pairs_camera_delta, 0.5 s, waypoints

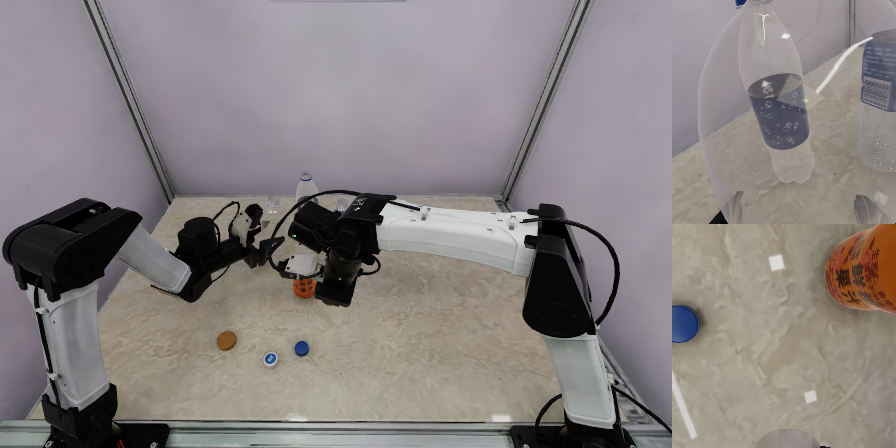R -10 142 652, -18 58 79, 23 -76 61, 29. L -158 21 802, 72 -35 60, 66 61 -44, 59. Camera 652, -1 -76 -65

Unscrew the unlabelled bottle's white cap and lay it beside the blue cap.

R: position x=+15 y=+94 z=+44 rotation rx=-13.0 ry=+3.7 rz=-12.2 grip=-11 | L: position x=-6 y=+20 z=+22 rotation rx=-6.3 ry=+6.4 rz=-5.8 grip=-11
